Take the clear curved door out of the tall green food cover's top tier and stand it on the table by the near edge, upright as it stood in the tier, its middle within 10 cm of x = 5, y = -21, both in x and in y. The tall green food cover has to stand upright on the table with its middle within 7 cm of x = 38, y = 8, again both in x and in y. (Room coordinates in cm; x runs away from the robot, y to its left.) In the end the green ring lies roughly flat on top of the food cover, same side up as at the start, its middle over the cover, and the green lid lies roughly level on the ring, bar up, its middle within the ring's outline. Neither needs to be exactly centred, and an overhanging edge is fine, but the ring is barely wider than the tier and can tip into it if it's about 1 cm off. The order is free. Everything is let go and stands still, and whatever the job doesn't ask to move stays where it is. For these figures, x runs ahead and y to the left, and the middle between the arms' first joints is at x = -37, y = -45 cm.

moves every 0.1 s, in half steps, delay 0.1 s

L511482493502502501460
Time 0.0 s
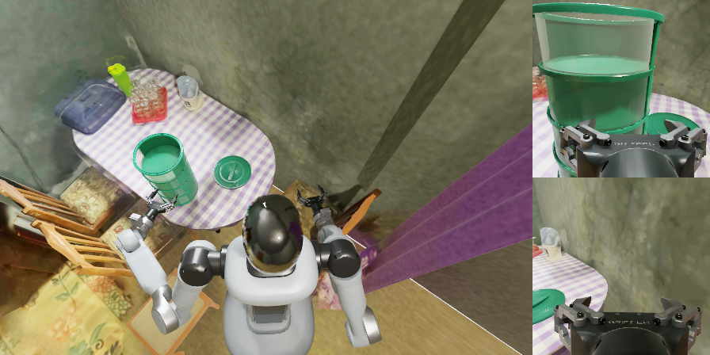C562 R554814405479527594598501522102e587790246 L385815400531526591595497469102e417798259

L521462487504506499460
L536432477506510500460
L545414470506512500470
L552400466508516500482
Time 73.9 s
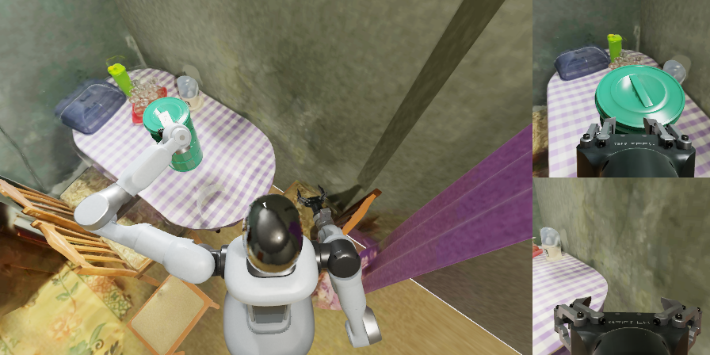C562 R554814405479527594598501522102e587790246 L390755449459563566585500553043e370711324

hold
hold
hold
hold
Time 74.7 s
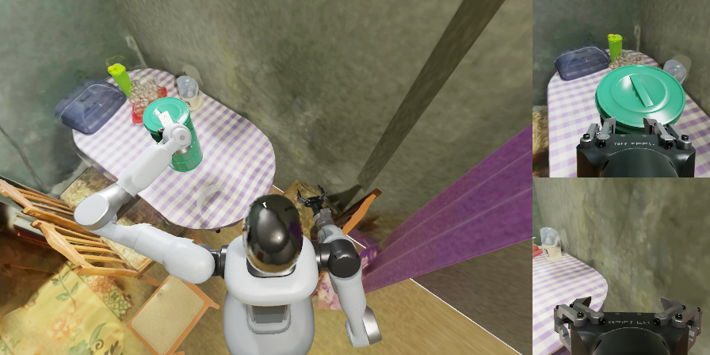C562 R554814405479527594598501522102e587790246 L390755449459563566585500553043e370711324

hold
hold
hold
hold
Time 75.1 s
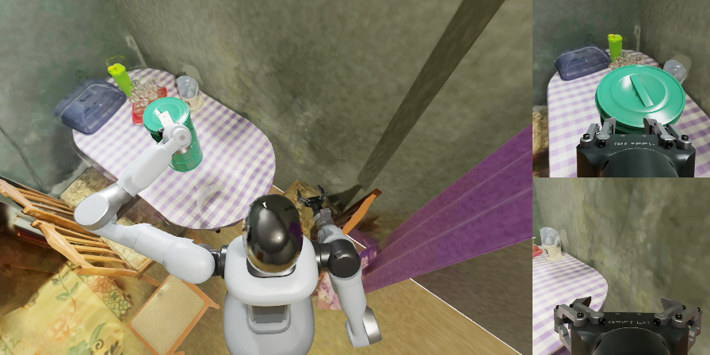C562 R554814405479527594598501522102e587790246 L390755449459563566585500553043e370711324

done
